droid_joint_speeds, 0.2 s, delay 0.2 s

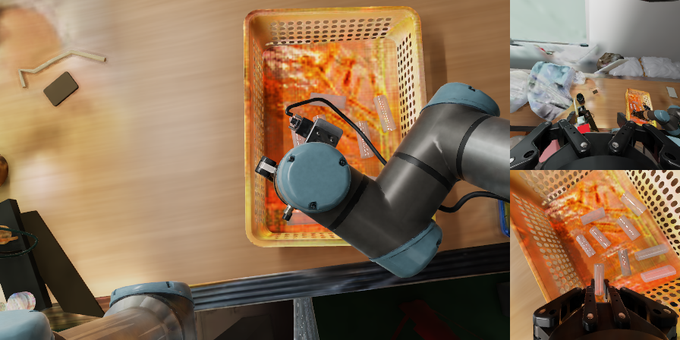R joints 136 -65 105 -139 -89 -97, 329 161 54, 10 13 -99, -59 -79 -16, 21. L joints 0 -87 -27 -158 62 -90, 258 619 707, 47 -4 -88, 0 -100 4, 88. Camera 220 114 906, 17 12 -98, -14 -98 -15

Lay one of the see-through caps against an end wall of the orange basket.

[-0.33, 0.25, -0.43, 0.20, 0.20, -0.92, 1.00, 0.00, 0.00, 0.00, 0.00, 0.00, 0.00, 0.00]
